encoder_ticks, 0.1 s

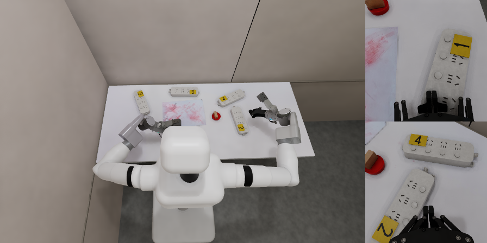R joints 12 64 -9 -75 26 24 59, 488 -427 103, 54 45 -71, 64 -76 0, 0. L joints -21 46 42 -103 -9 21 -57, 350 37 42, 4 -71 -70, -100 -4 -1, 0. Camera -179 31 1250, 46 -1 -89, -1 -100 1
2184,2777,1946,1197,2349,2324,2718,0,1805,2574,2527,873,1950,2287,1404,0

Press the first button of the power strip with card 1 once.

2184,2777,1946,1197,2349,2324,2718,0,1807,2575,2527,873,1950,2291,1405,0
